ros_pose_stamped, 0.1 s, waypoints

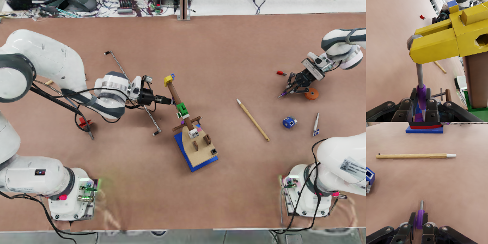R 443 -523 25, -41 68 -60, 85 52 1, 11. L 350 57 113, -5 -94 -35, -48 -29 83, 13. Camera -85 18 1042, 34 0 -94, -1 -100 -1
right_pose: {position: {x: 0.4433, y: -0.5229, z: 0.0254}, orientation: {x: -0.437, y: -0.781, z: -0.222, w: 0.387}}
right_gripper: {position: 0.0111}
left_pose: {position: {x: 0.3499, y: 0.0565, z: 0.1132}, orientation: {x: 0.792, y: -0.218, z: 0.122, w: 0.557}}
left_gripper: {position: 0.0127}

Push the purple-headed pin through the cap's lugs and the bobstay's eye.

right_pose: {position: {x: 0.4430, y: -0.4690, z: 0.0746}, orientation: {x: -0.447, y: -0.781, z: -0.217, w: 0.379}}
right_gripper: {position: 0.0000}
left_pose: {position: {x: 0.3495, y: 0.0565, z: 0.1129}, orientation: {x: 0.790, y: -0.222, z: 0.122, w: 0.558}}
left_gripper: {position: 0.0000}
